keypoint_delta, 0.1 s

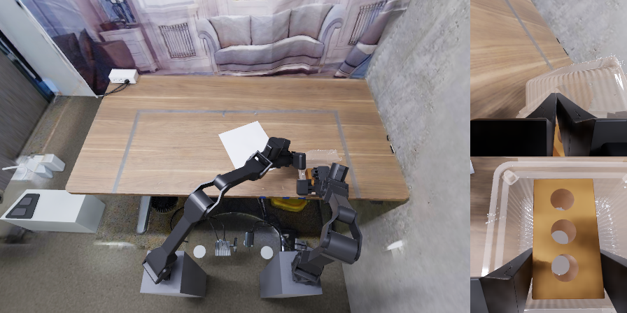R 338 945 429, 0 83 55, 100 0 1, 48. L 273 862 516, 89 33 33, 46 -69 -55, 0. Camera 977, 0 86 51, 100 0 0

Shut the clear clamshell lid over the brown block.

R499501500542501498454501497 L486487493501498501502498501
